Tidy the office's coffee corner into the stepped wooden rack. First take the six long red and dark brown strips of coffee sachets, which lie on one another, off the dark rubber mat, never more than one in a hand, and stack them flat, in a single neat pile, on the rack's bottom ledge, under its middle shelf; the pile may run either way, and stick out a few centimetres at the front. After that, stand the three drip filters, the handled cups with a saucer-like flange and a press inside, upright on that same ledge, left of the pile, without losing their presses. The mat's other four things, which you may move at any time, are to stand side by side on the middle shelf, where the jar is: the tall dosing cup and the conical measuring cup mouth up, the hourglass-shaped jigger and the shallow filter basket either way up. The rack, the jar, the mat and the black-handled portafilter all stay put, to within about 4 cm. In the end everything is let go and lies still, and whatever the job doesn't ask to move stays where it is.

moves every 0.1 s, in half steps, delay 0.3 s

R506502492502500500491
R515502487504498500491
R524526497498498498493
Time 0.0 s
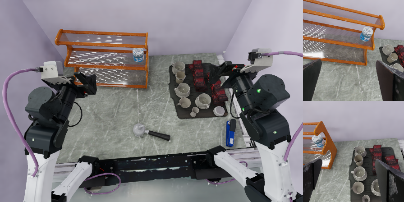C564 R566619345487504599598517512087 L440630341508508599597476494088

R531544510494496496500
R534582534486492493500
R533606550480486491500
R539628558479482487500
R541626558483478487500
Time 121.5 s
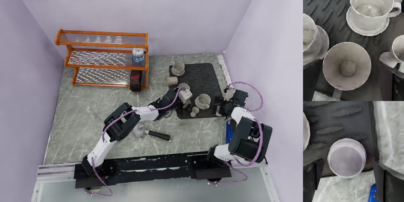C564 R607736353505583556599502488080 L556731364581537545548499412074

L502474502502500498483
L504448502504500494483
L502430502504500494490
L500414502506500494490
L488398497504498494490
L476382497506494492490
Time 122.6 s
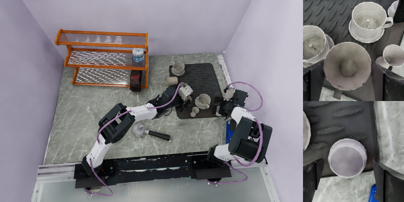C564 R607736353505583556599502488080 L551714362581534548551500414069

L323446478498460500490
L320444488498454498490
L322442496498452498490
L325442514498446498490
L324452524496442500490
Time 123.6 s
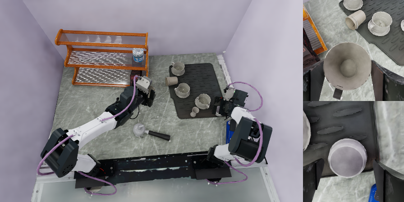C564 R607736353505583556599502488080 L495691364547532583587499451069

L380456601496454502490
L396474596494464502490
L411486591494472504490
L430490574494480502490
L444488563496486502490
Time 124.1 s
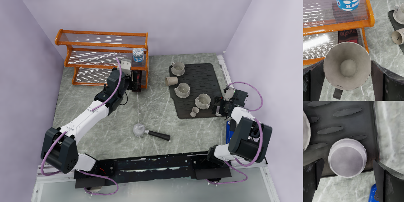C564 R607736353505583556599502488080 L469683385515535592599499484069

L460486542498490502490
L470484528498494500490
L483490511
L488496503
L492500498
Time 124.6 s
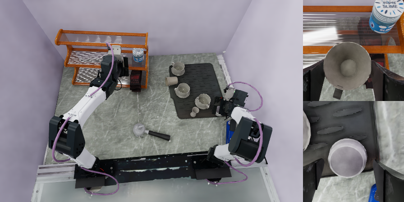C564 R607736353505583556599502488080 L460681396506536593600499494069

L494502498
L494500498
L494500498
L496498498
hold
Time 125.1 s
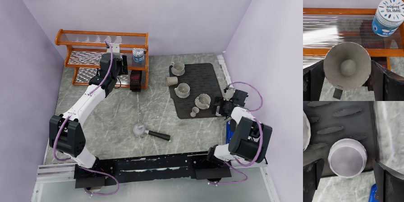C564 R607736353505583556599502488080 L460681397505537593600499495069

L500496498
L502496500
L502494500
L500494500
L500494500
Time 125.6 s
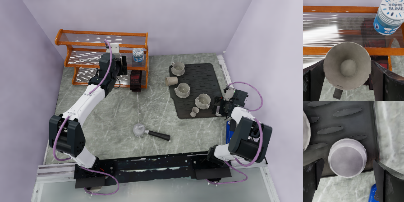C564 R607736353505583556599502488080 L459682397505538592600499494069

L500500506
L499504512
L500512528
L502520540
L504530560
L506536570
L505534578
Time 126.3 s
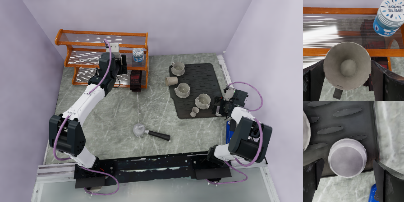C564 R607736353505583556599502488080 L459682399506538593600499495069

L505532580
L504526570
L504524562
L503518546
L504512538506502502490
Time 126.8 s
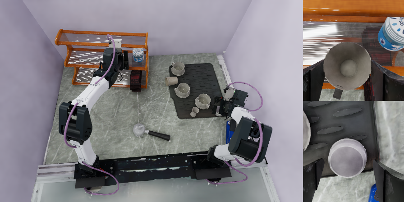C564 R607736353505583556599502488080 L459689412505539592600498495069

L504506526506502502490
L503504520506502502490
L503502514
L501502512
L501502510
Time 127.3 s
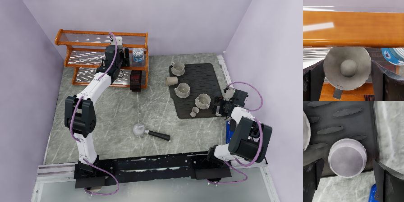C564 R607736353505583556599502488080 L460692418505539592600498495069

L501504510
L501504510
L501504510
L502504508
L500502504
hold
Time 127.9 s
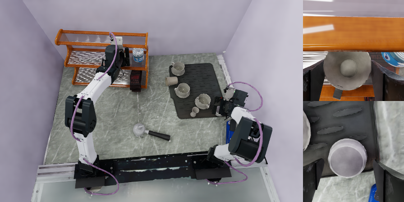C564 R607736353505583556599502488080 L460692419506538592600499494069

hold
hold
hold
hold
hold
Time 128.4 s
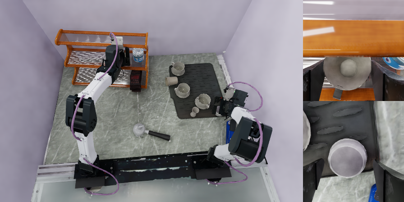C564 R607736353505583556599502488080 L460692420506537593600499494069

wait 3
L500502498498500500518
L500504500498500500518
L500502498498500500516
hold
L499480490502500498500
L497456484506500498500
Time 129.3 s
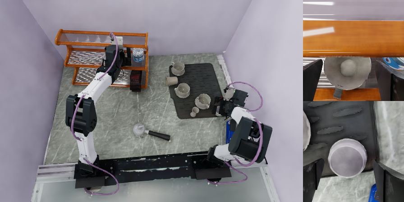C564 R607736353505583556599502488080 L460692420506537593600499494086

L498450470506498498500
L497444456506498498500
L494444434
L493454419
L494464399498498500500
L499470384
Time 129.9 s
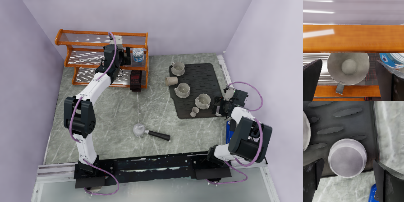C564 R607736353505583556599502488080 L459686417506534594600499494086

L512484366496508500500
L520494357498512502500
L538516356498524502500
L556534361498532502500
L589560385498548502500
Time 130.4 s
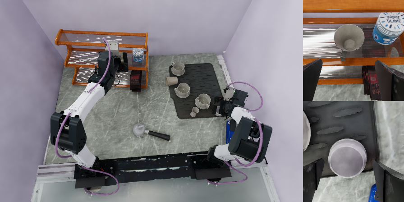C564 R607736353505583556599502488080 L459679396509532594600499491086

L614580404498558502500
L640578436500568502500
L655570455504574500500
L671552486508574496500
L680552502508574496500
